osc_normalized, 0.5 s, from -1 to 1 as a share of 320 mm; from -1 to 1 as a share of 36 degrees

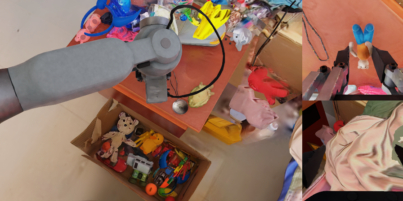R 542 -575 719, 71 38 -59, 48 -87 2, 92. L 614 57 516, 15 8 -99, -43 90 1, 29. Camera 366 -47 1254, 24 11 -96, 40 -92 0

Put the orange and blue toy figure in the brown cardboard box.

[0.000, 0.000, 0.000, 0.000, 0.000, 0.000, -1.00, -0.287, -0.106, 0.114, -0.012, 0.009, -0.016, 1.00]
